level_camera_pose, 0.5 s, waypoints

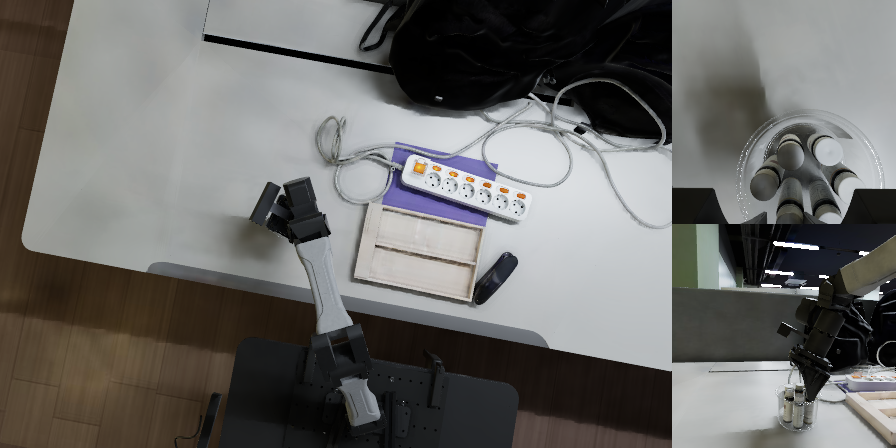R -101 1425 96, -40 91 14, 43 5 90, 29. Camera 1508, -1 100 7, 100 1 0
R475856274460591514543505590029

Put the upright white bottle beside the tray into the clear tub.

R477832274460586531544488589050
